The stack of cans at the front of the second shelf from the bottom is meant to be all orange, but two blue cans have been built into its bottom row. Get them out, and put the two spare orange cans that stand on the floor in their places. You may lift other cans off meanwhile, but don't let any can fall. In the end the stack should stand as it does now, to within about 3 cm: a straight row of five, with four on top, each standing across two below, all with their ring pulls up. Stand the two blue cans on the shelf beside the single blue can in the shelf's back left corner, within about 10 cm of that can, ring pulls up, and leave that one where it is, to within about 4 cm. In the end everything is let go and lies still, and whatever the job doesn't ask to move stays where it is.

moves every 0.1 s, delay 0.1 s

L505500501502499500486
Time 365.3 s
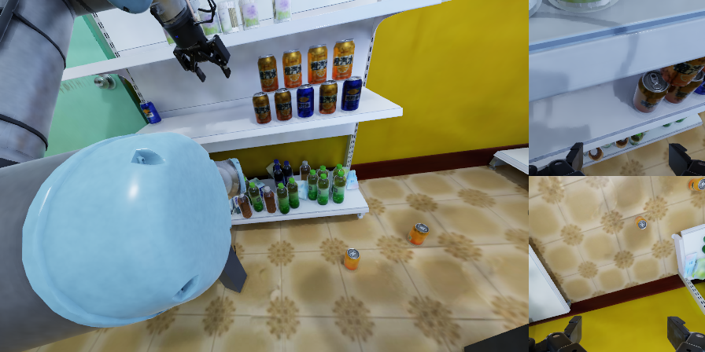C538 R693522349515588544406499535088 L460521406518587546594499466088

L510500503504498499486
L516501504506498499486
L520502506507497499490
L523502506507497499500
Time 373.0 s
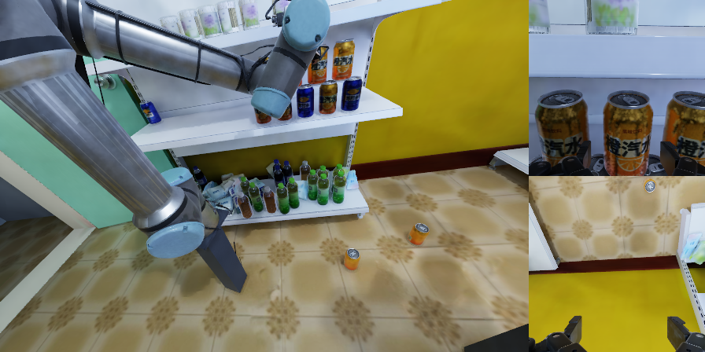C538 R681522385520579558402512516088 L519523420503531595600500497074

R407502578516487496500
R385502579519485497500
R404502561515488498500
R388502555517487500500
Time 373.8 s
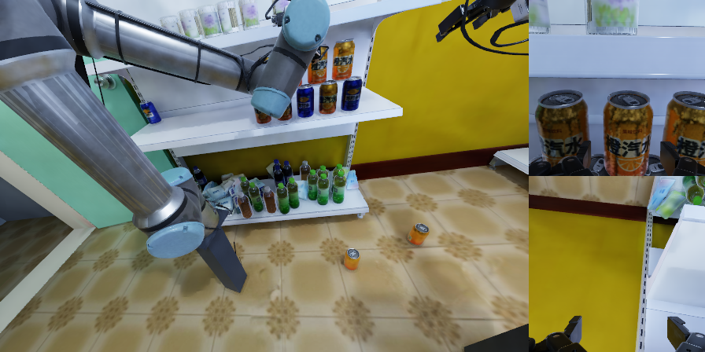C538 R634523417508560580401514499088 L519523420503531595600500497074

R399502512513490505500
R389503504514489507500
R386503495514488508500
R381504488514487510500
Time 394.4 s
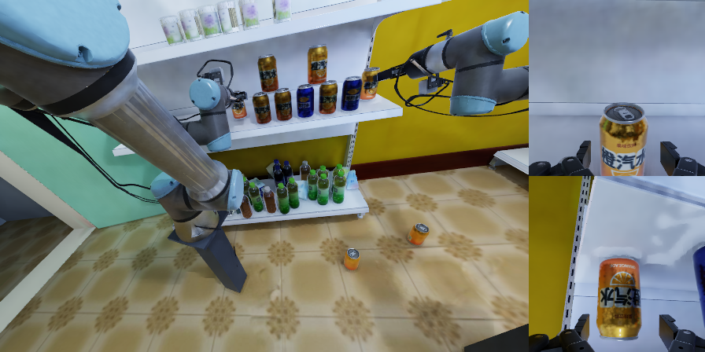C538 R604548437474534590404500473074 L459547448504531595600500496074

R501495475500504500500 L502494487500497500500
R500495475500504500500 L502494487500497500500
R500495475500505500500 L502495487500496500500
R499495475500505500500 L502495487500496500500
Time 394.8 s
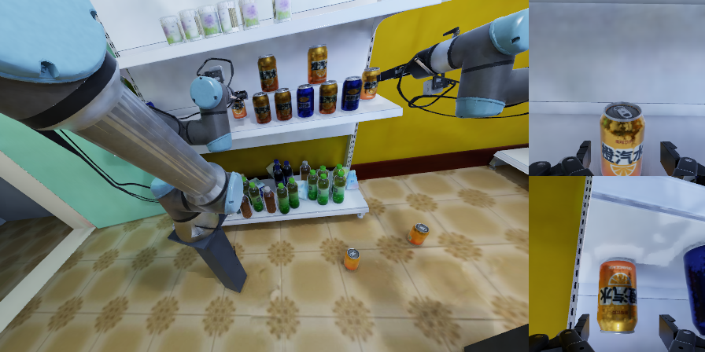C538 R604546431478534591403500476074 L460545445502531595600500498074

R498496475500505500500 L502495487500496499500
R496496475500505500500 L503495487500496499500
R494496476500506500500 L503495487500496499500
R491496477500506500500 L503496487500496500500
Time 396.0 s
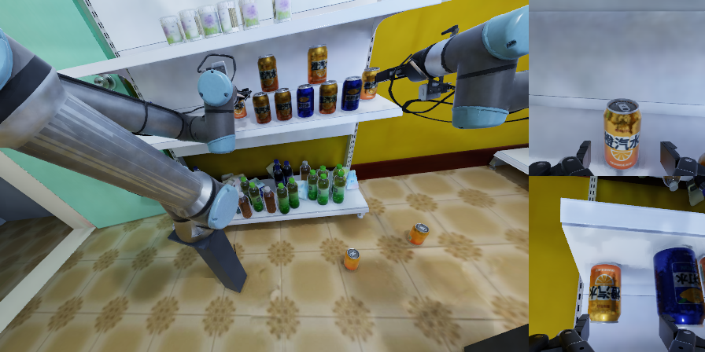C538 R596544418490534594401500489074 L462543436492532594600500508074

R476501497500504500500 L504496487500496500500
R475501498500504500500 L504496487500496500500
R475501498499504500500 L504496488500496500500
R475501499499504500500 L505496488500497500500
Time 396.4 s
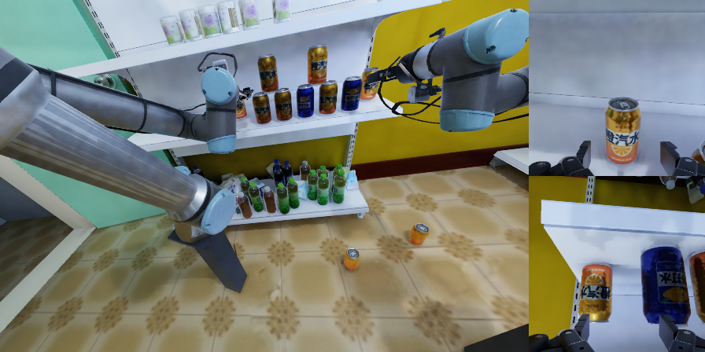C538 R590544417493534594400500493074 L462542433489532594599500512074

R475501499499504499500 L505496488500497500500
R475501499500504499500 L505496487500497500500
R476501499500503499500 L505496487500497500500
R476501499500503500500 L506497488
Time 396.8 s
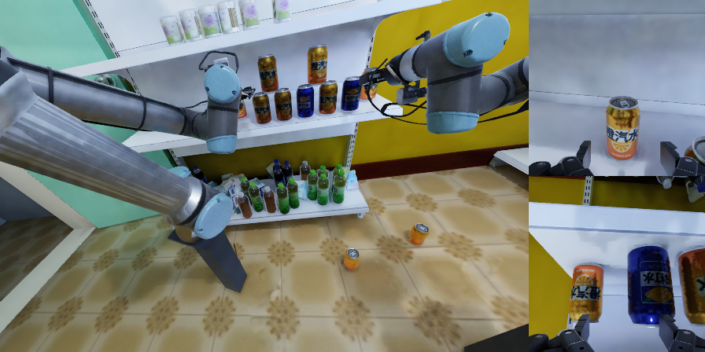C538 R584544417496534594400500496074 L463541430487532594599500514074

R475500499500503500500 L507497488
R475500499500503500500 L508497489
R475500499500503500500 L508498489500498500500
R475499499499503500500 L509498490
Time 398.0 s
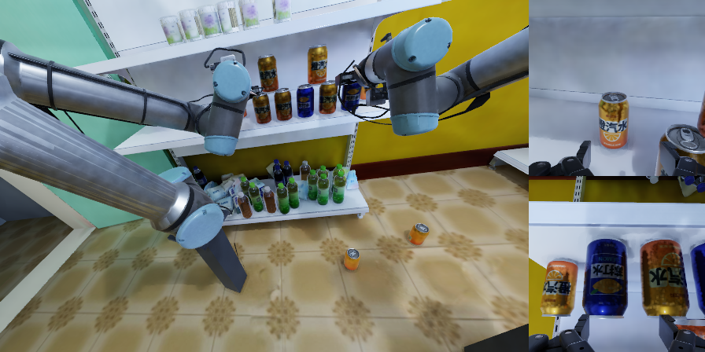C538 R567541417502534594400500503074 L470540422486533593599500515074

R479488501 L514501495500504500500
R479488501 L514501496500504500500
R479487501 L514501496500504500500
R479487501 L515501497500504500500
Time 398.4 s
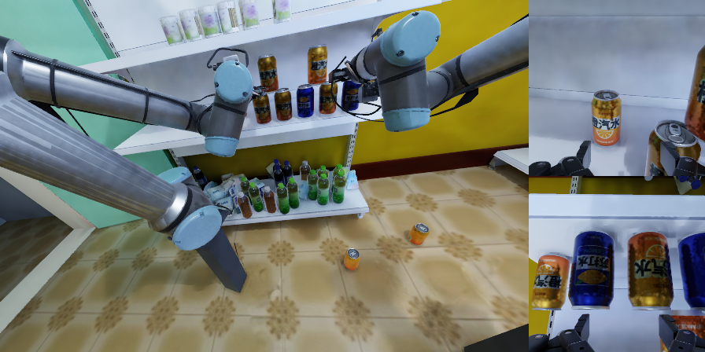C538 R562538417502534594400500503074 L473541421489533594599500512074

R479487501 L515501497500503500500
R479487501 L515501497500503500500
R479487501 L515501497500503500500
R479487501 L515501497
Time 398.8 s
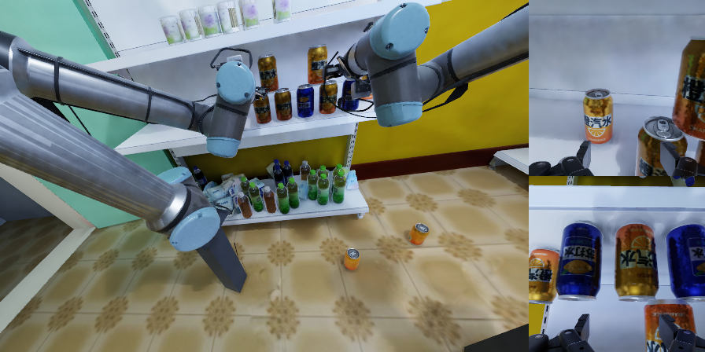C538 R557534418502534594400500503074 L476541421492533594600500509074

R480487501 L514501498501503500500
R484490501 L511500498
R485491501 L511500499
R486492501 L510500499
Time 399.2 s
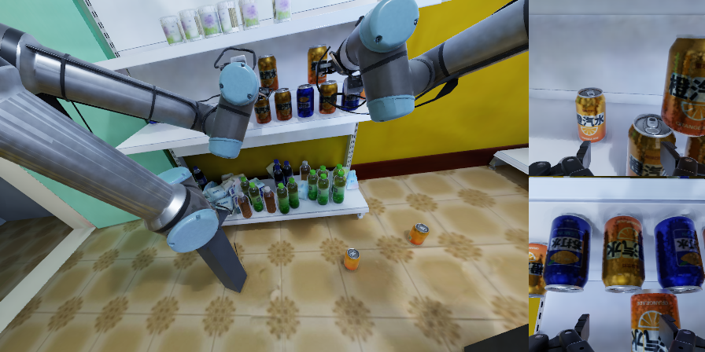C538 R553531418502534594400500503074 L479542420494533594600500507074

R487493501 L510500499500501500500
R488493501 L509500499
R488493501 L509500499
R489493500 L508501499500501499500
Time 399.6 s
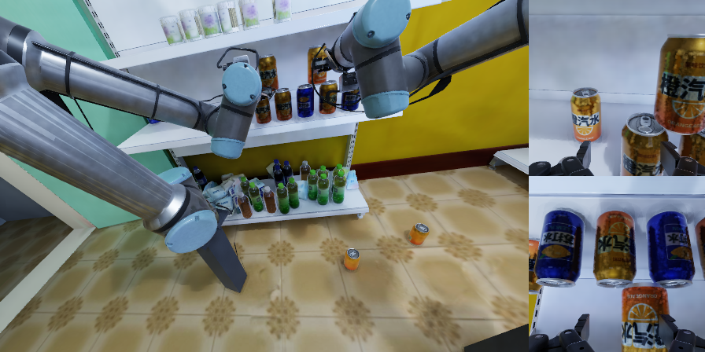C538 R549529418502534594400500503074 L482542420495533594600500506074

R490494500 L508501499
R490495500 L507501499
R491495500 L507500500
R492496500 L506500500500501500500
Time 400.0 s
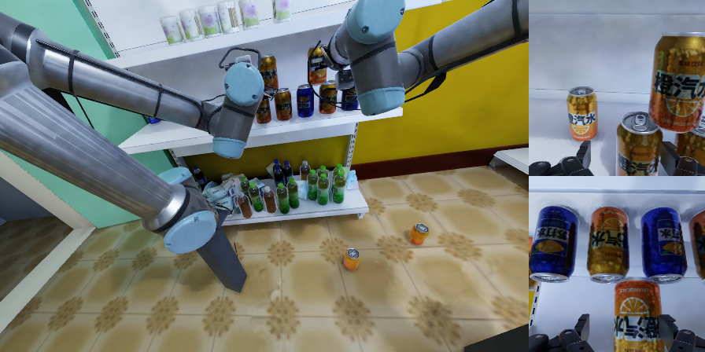C538 R547527419502534594400500503074 L483542419495533594600500505074

R493496500 L506500500
R493497500 L505500500
R494497500 L505500500
R495498500 L505500500
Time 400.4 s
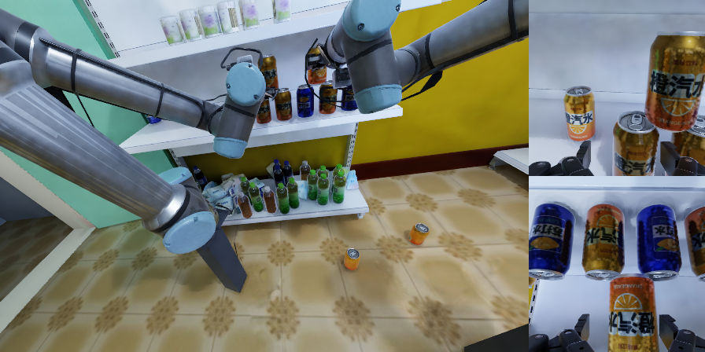C538 R545526419502534594400500503074 L484542420496533594600500504074

R495498500 L504499500
R496498500 L504499500
R496498500 L503499500
R496498500 L503500499
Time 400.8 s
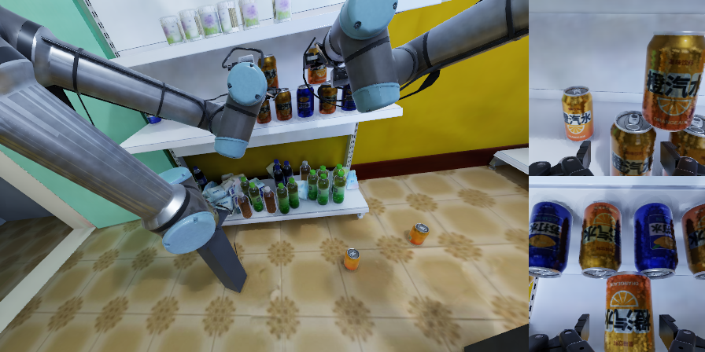C538 R544525419502534594400500503074 L485542420496533594600500504074

R496499500 L503500499
R496499500 L503500499
R496499500 L503500500
R496499500 L503500500
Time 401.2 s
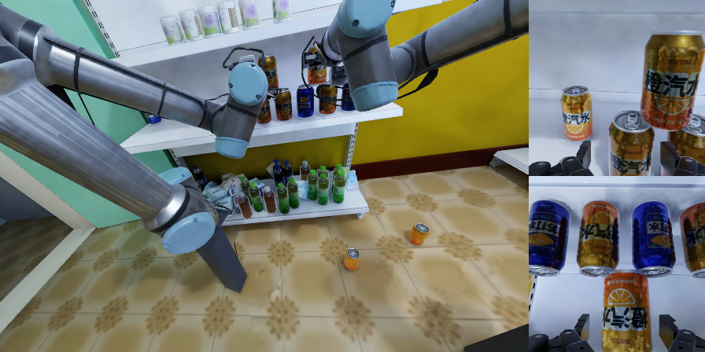C538 R543525419502534594400500503074 L486542419496533594600500504074

R496499500 L503500500
R496499500 L503499500501501500500
R496499500 L503499500
R497499500 L503499500
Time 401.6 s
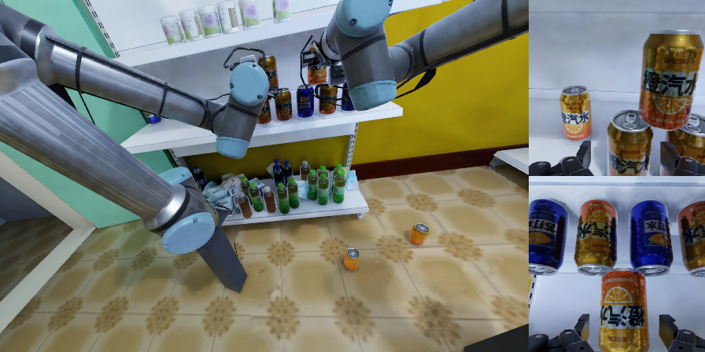C538 R542524419502534594400500503074 L486543419496533594600500504074

R498499500 L503500500
L502500500
hold
hold
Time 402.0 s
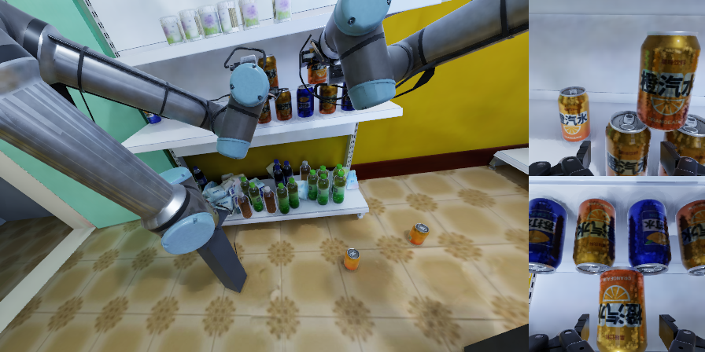C538 R542524419502534594400500503074 L487542419497533595600500503074

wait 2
R500502506
R500504511
R500505516
R501505519
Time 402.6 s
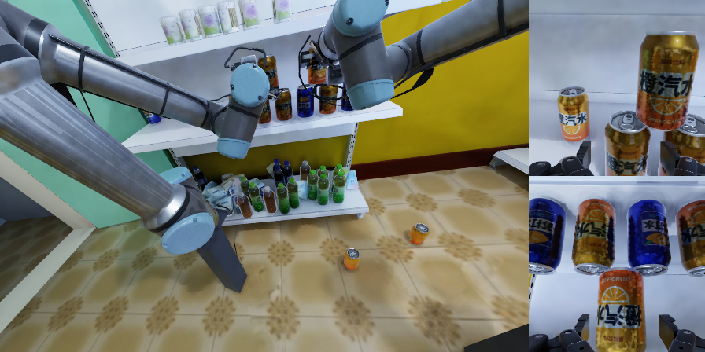C538 R541524420503534594400500503074 L487542419497532595600500503074

R501505519
R501505518
R501504517
R501504515
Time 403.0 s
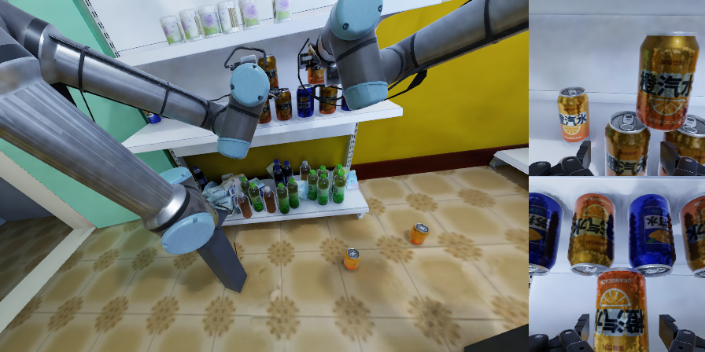C538 R542526424503534594400500503074 L487542419497532595600500503074

R501503514
R501503513
R501502511
R501502510
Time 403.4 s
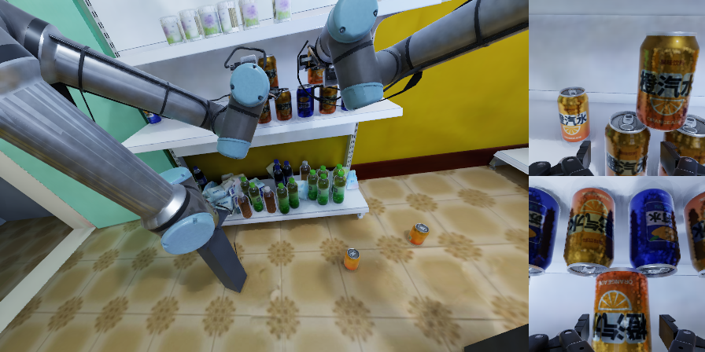C538 R542527427503534594400500503074 L487542419497532595600500503074

R501502509
R501502509
R501502508
R501501507
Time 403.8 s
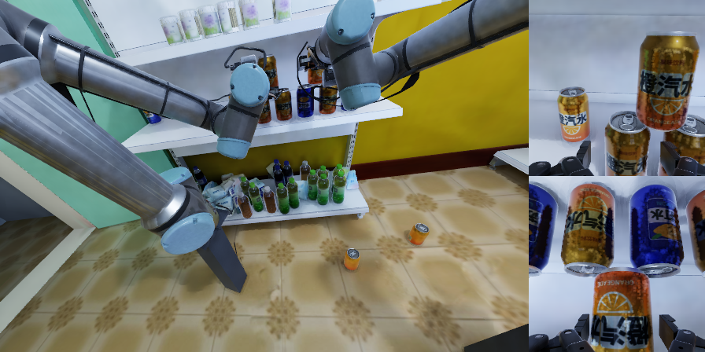C538 R542527429503534594400500503074 L487542419497532595600500503074

R501501507
R501501506
R501501505
R501501505
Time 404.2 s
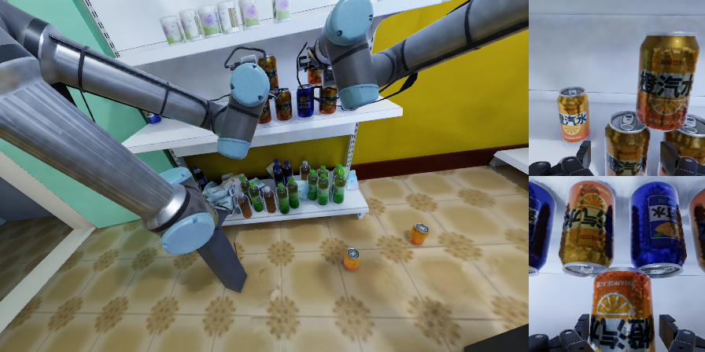C538 R542528431503534594400500503074 L487542419497532595600500503074

R501500504
R501500504
R501500505
R501500505
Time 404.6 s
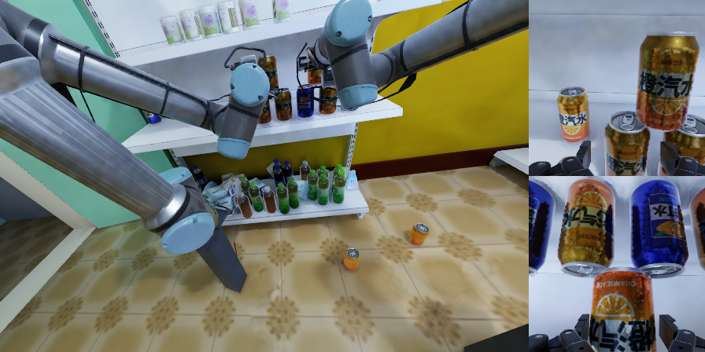C538 R542528432503534594400500503074 L487542419497532595600500503074

R501501505
R501501505
R501501505
R501501505
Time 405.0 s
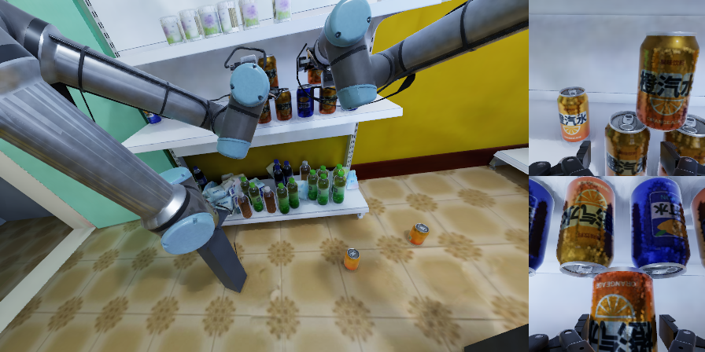C538 R542528433503534594400500503074 L487542419497532595600500503074

R501500504
R501500503
R501500502
hold
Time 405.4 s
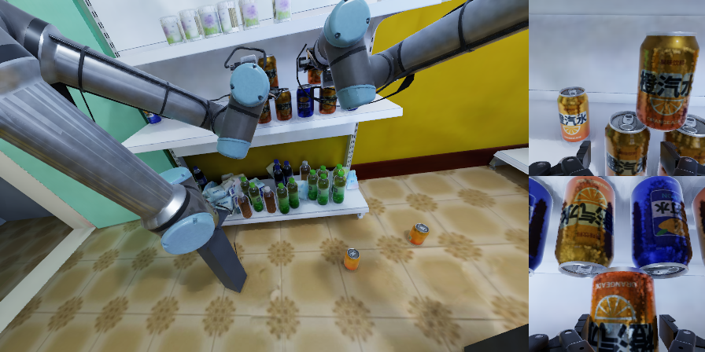C538 R542529434503534594400500503074 L487542419497532595600500503074

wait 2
R500499501500500500460
R500499500500500500460
R500499500500500500460
hold
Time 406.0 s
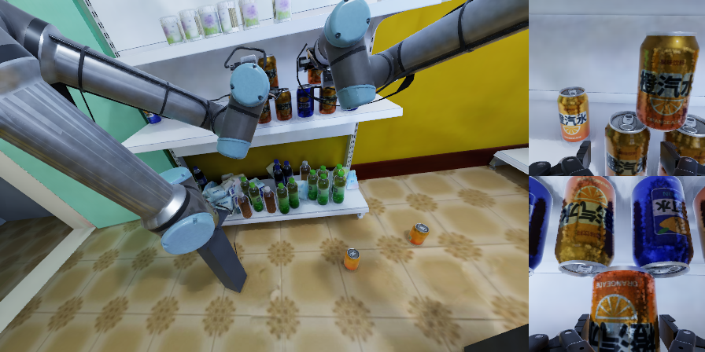C538 R542528434503534594400500503071 L487542419497532595600500503074

R500500500500500500460
R500500500500500500460
R500495500500500500460
R500490500
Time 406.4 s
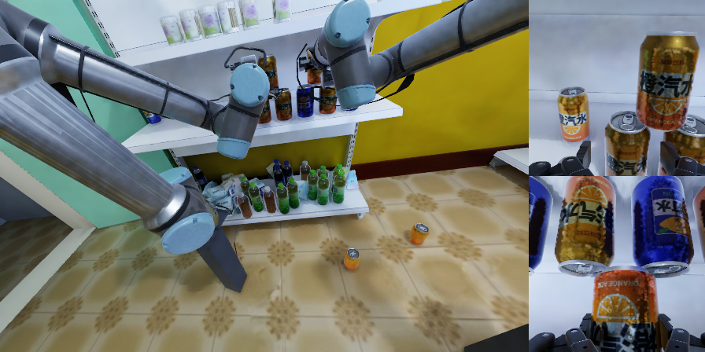C538 R542528434503534594400500503067 L487542419497532595600500503074

R500490500
R500491499
R500492499
R500495499
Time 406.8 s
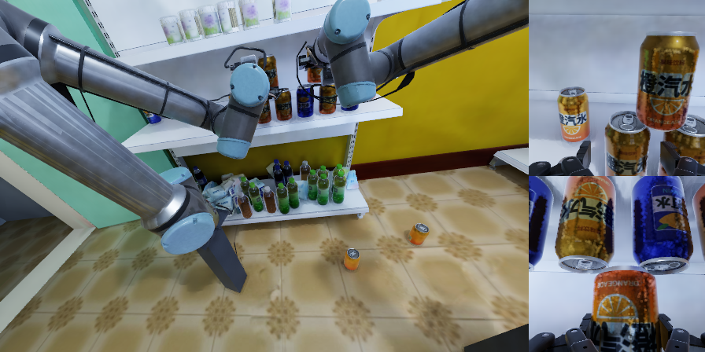C538 R542527434503534594400500503067 L487542419497532595600500503074

R500496499
R500496499
R500497499
R500498500
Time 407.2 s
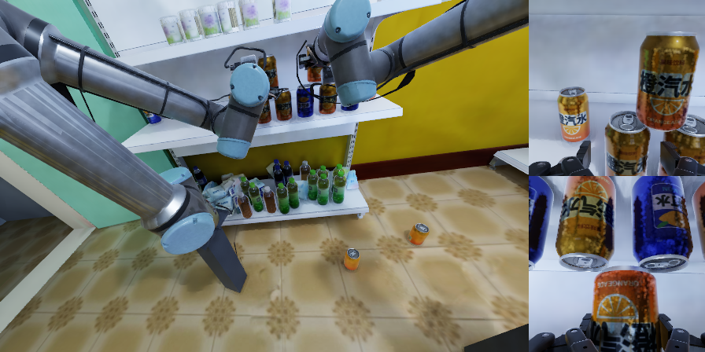C538 R542527434503534594400500503067 L487542419497532595600500503074

hold
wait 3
R506500500
R512500500
R518500500
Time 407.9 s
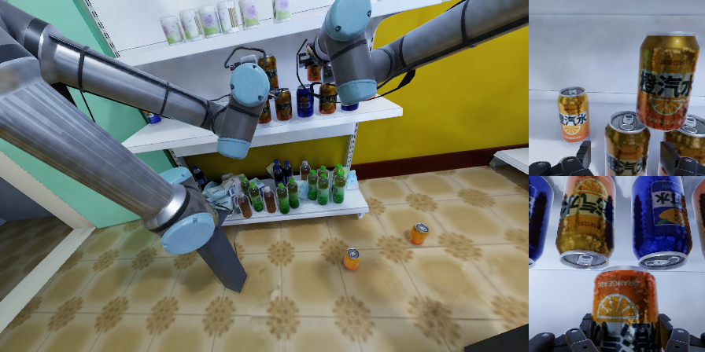C538 R542526434502534594400500503067 L487542419497532595600500503074

R522501500
R524501501
R525501501
R526502501
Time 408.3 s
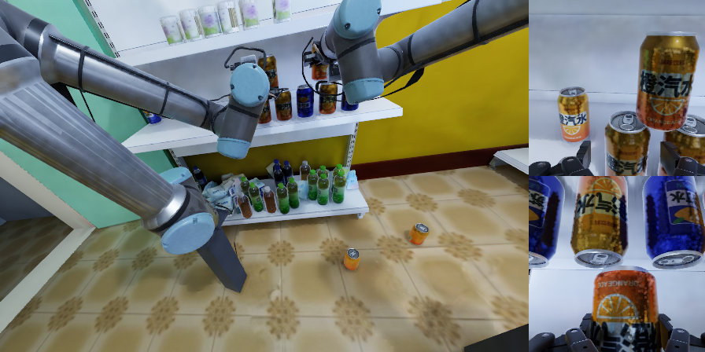C538 R547526434502534594400500503067 L487542419497532595600500503074

R524502500
R525502500
R525501500
R525501500
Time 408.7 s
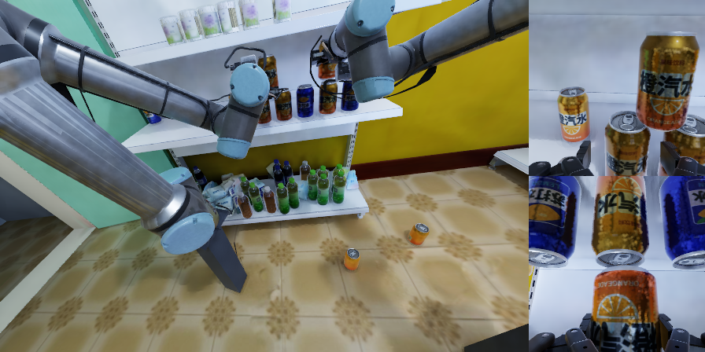C538 R553526434502534594400500503067 L487542419497532595600500503074

R525501501
R525501501
R526501501
R526501500
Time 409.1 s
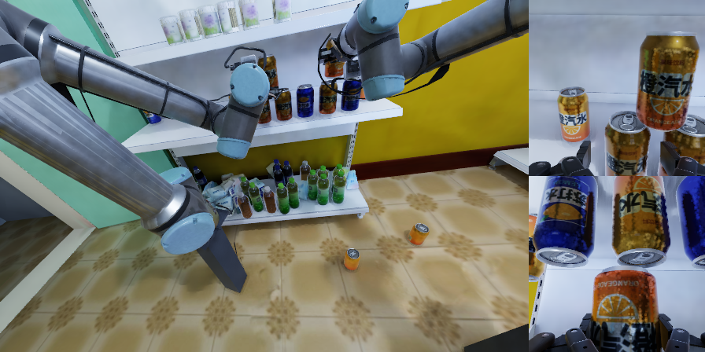C538 R558526434502534594400500503067 L487542419497532595600500503074

R525501500
R525502500
R525502500
R525502501
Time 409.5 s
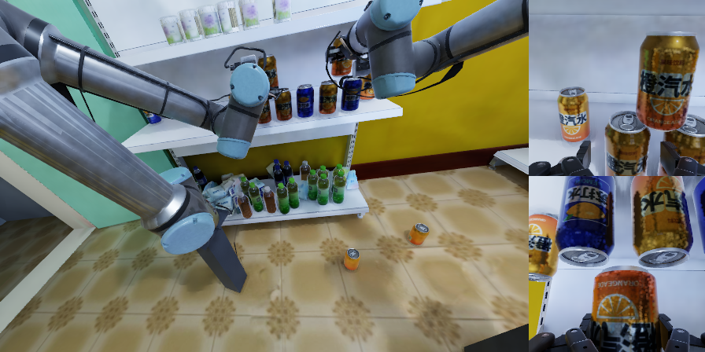C538 R564526434502534594400500503067 L487542419497532595600500503074

R526501501
R526501501
R526501500
R526501500
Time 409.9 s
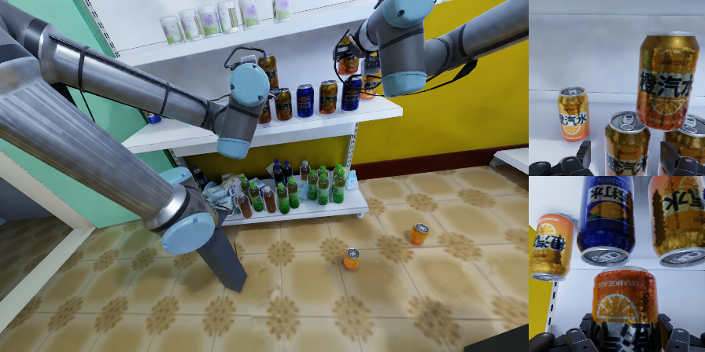C538 R570526434502534594400500503067 L487542419497532595600500503074

R525502500
R525502500
R525502500
R525502500
